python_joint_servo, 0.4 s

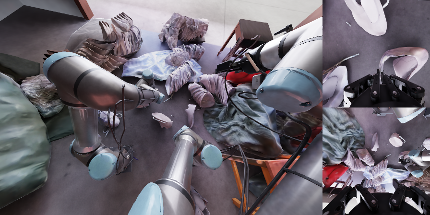R joints 45 -127 111 -94 -70 -41, 370 -323 616, 47 1 -88, 0 100 1, 87. L joints 54 -52 110 -150 -91 -42, 546 33 109, 2 -4 -100, -12 99 -4, 6. Camera 84 2 953, 35 -6 -93, -7 -100 3
right.servo_j([0.789, -2.221, 1.931, -1.640, -1.226, -0.713])
right.gripper.move(0.087)
left.servo_j([0.948, -0.905, 1.914, -2.612, -1.593, -0.741])
left.gripper.move(0.006)

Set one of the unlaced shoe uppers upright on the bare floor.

left.servo_j([0.931, -0.995, 2.109, -2.718, -1.614, -0.279])
left.gripper.move(0.000)
